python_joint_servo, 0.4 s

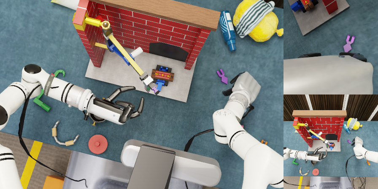R joints 77 -77 3 -77 41 45 -38, 508 -254 81, 2 49 -87, 84 -48 -25, 40, tips -13 70 130, -12 131 136, -17 90 80, -35 89 75, -54 94 72. L joints -57 -81 -13 -52 -34 -92 -123, 381 34 298, 75 -61 -26, -63 -78 0, 30, tips 20 70 130, 23 121 135, 24 86 78, 40 87 71, 58 93 65. Camera 195 -17 1360, 17 4 -98, 21 -98 0
right.servo_j([1.346, -1.348, 0.056, -1.341, 0.719, 0.791, -0.657])
right.gripper.move(0.040)
right.move_thumb(-0.013, 0.070, 0.130)
right.move_index(-0.012, 0.131, 0.136)
right.move_middle(-0.017, 0.090, 0.080)
right.move_ring(-0.035, 0.089, 0.075)
right.move_little(-0.054, 0.094, 0.072)
left.servo_j([-1.003, -1.414, -0.228, -0.908, -0.586, -1.605, -2.141])
left.gripper.move(0.030)
left.move_thumb(0.020, 0.070, 0.130)
left.move_index(0.023, 0.121, 0.135)
left.move_middle(0.024, 0.086, 0.078)
left.move_ring(0.040, 0.087, 0.071)
left.move_little(0.058, 0.093, 0.065)

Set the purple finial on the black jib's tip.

right.servo_j([1.311, -1.573, -0.048, -1.127, 0.335, 0.854, -0.600])
right.gripper.move(0.047)
left.servo_j([-1.002, -1.414, -0.228, -0.908, -0.584, -1.605, -2.140])
left.gripper.move(0.036)
